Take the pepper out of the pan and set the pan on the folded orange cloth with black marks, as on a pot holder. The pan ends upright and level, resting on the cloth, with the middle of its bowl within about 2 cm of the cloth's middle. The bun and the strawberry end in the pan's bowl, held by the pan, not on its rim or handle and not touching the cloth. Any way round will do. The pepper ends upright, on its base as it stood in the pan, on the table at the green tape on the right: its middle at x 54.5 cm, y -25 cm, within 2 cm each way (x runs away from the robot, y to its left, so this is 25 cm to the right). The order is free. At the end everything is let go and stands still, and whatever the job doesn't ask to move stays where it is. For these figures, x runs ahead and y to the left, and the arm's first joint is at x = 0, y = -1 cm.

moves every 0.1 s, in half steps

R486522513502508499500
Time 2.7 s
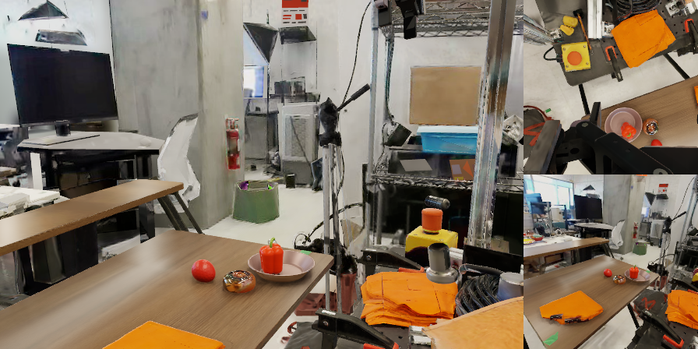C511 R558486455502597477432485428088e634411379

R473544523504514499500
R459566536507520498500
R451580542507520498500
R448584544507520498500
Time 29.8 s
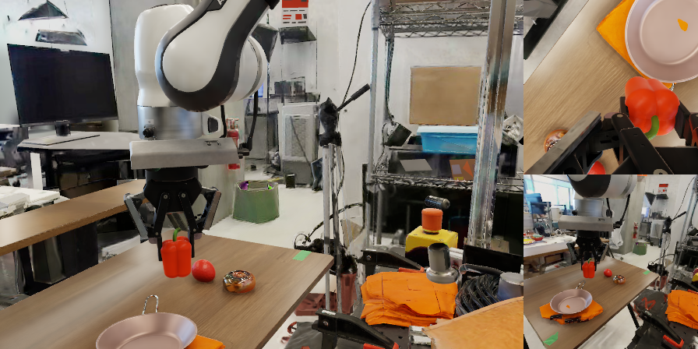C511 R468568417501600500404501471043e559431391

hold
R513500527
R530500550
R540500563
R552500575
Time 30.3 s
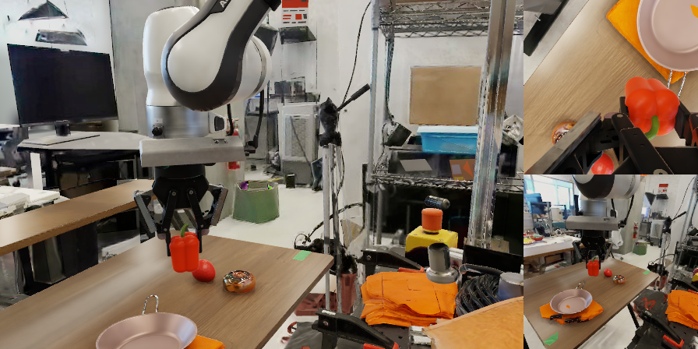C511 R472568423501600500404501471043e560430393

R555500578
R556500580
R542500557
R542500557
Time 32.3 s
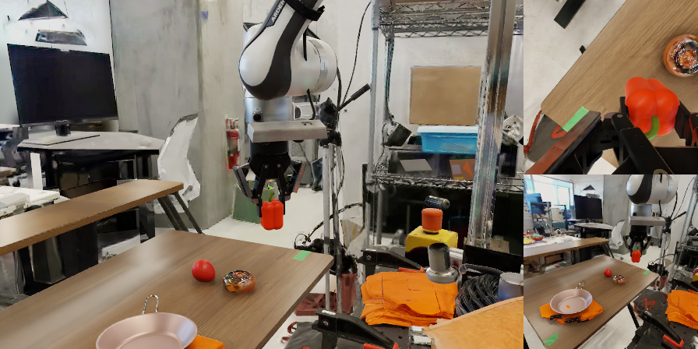C511 R505568472503600498404502471043e570427410

R534502572503498505490
R537502583505498505490
R528502570505500505490
R527508576505500505490
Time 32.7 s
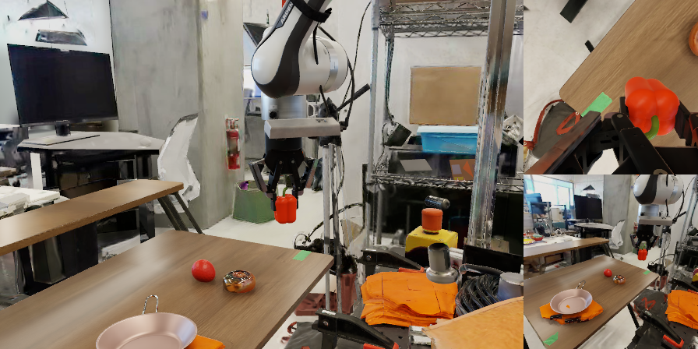C511 R513567482502600498404501471043e572427414

R525516580505498504490
R529522591505498504490
R521524581
R513546580
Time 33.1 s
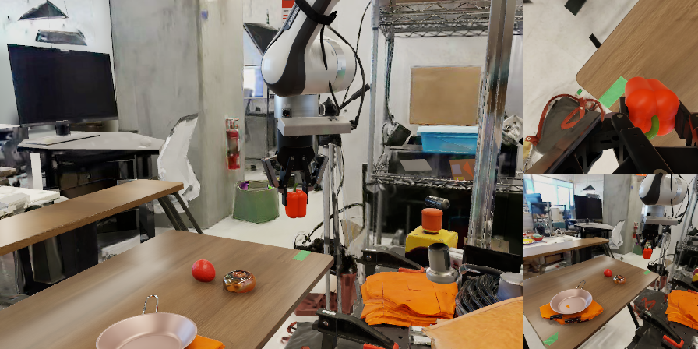C511 R519567491501600499404500471043e573428418

R505564580505498504490
R502582584505498504490
R494574573507498504490
R489588555505500504490
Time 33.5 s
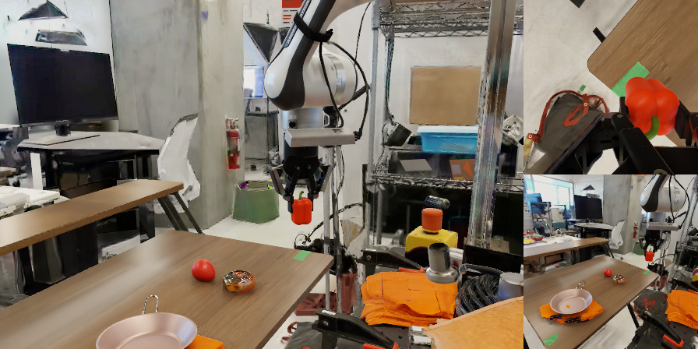C511 R522575499501600499404501471043e570434423

R481598538505500504490
R478582527505498504490
R479580523505498504490
R481576522505498505490
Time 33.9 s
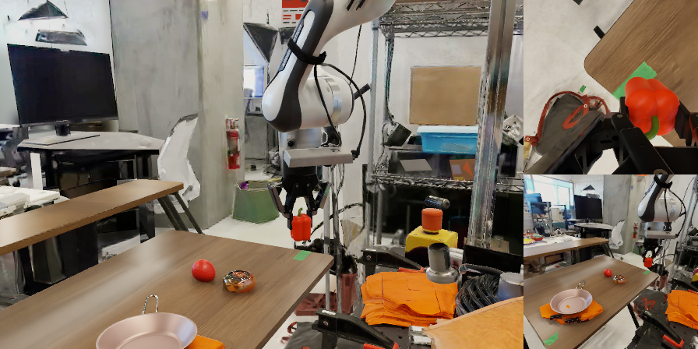C511 R521585500502600499404501471043e566440427

R481566522505500505490
R485560523505500505490
R485550523505500505490
R484542520505500505490
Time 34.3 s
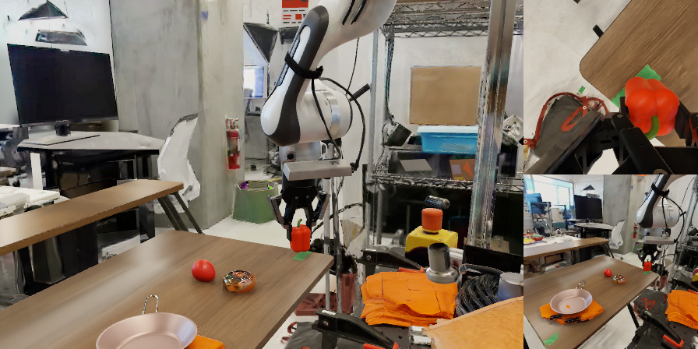C511 R521590501502600500404501471043e564444429

R484532520505500505490
R484526518505500505490
R485522517503500505526
R485522517503500505526
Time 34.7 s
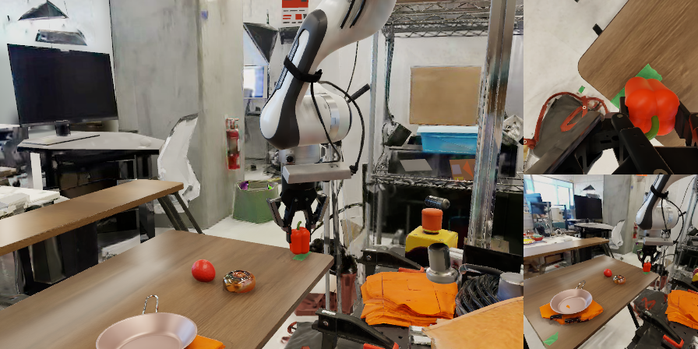C511 R521592501501600500404501471046e564445429

R485522517503500505526
R487522515503500505520
R488498513503500505511
R488474513
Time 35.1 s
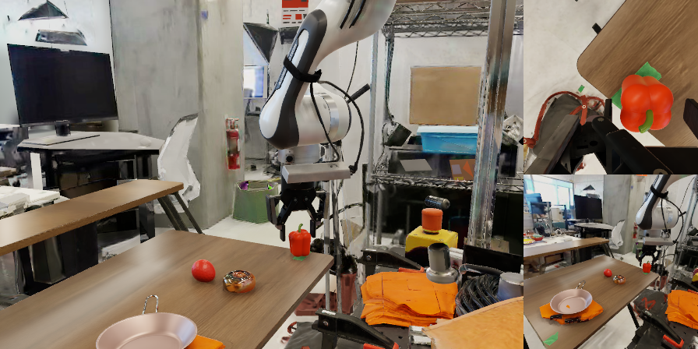C511 R521591502501600500404501471069e564444429

R489432511
R492394508
R480382476499502502506
R469382441500502500506
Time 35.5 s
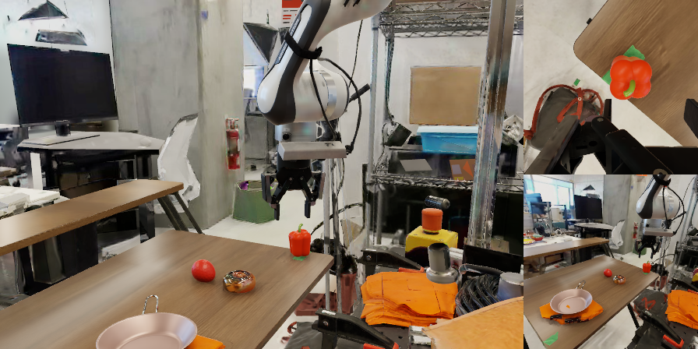C511 R517580504498600501404499471070e567439427

R460418414501504498509
R459452401501504496500
R463478402502506494500
R483496435502504494500
